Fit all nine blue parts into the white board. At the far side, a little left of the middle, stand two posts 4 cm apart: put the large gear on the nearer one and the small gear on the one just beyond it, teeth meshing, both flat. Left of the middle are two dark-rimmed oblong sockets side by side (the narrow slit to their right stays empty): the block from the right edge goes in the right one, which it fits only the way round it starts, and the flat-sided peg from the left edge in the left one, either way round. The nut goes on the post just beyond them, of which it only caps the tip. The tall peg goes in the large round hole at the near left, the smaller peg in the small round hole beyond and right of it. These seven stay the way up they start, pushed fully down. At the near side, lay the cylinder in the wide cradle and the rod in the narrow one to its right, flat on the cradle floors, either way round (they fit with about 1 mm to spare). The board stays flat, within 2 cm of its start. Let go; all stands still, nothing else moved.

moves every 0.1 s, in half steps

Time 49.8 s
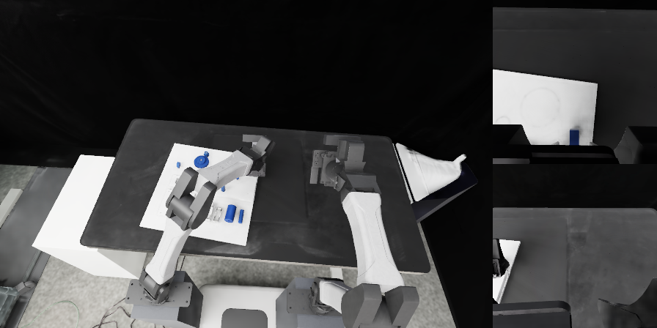C556 R573677365506570571600501491072 L510724398503580560600501493041

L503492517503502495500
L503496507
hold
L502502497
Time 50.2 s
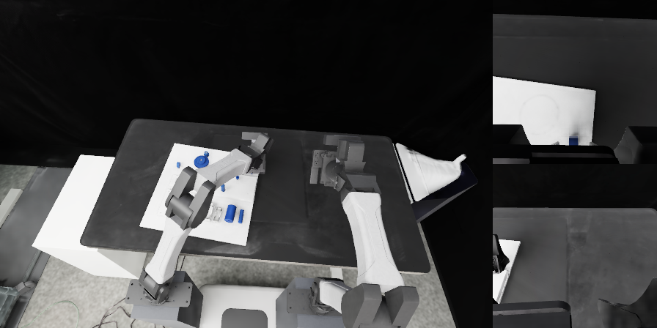C556 R573677365506570571600501491072 L510723400506579562600499492041

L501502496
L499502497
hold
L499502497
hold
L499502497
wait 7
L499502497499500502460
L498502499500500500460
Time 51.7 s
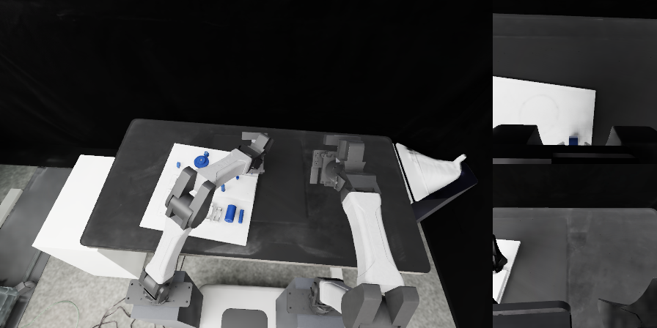C556 R573677365506570571600501491072 L510723400506579561600499492018

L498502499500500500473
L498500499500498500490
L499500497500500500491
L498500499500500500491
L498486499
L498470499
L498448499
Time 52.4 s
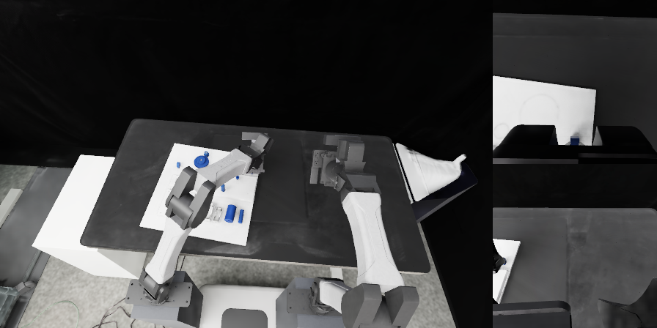C556 R573677365506570571600501491072 L510723399505579561600500492009

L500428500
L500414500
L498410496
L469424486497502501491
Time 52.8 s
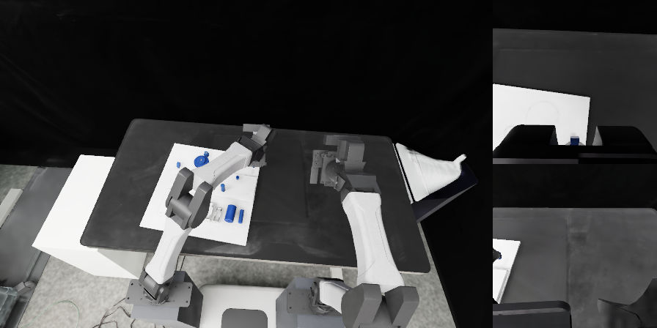C556 R573677365506570571600501491072 L512713401506578562600499492009

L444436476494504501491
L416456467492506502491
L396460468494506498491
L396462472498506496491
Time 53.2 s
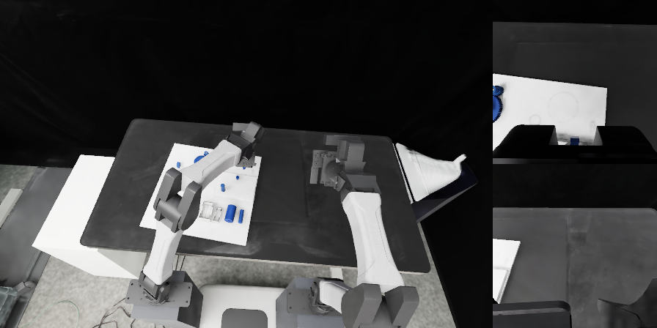C556 R573677365506570571600501491072 L499711396504582557600501491009

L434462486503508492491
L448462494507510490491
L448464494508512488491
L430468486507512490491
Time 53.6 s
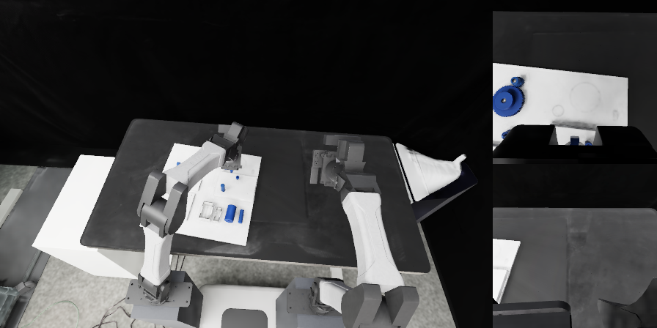C556 R573677365506570571600501491072 L488712393506585553599499489009

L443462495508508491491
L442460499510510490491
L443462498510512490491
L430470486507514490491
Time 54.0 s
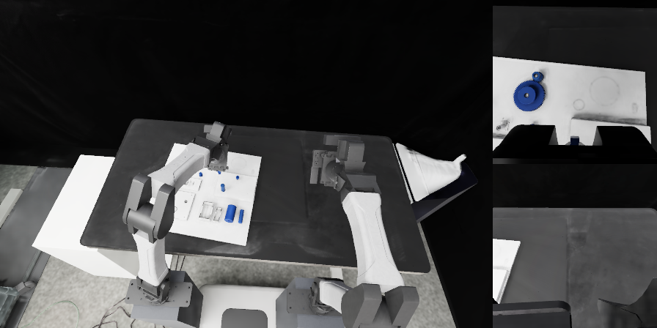C556 R573677365506570571600501491072 L477711391509585551599497487009

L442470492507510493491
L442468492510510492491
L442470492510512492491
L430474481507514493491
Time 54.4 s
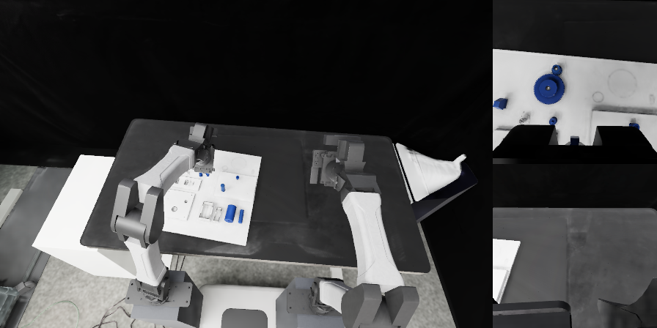C556 R573677365506570571600501491072 L466711389512586549599495485009

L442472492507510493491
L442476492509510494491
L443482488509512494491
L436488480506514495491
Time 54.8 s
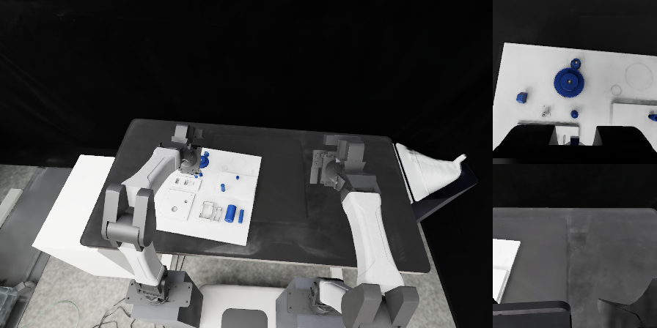C556 R573677365506570571600501491072 L456712387514586548598493484009

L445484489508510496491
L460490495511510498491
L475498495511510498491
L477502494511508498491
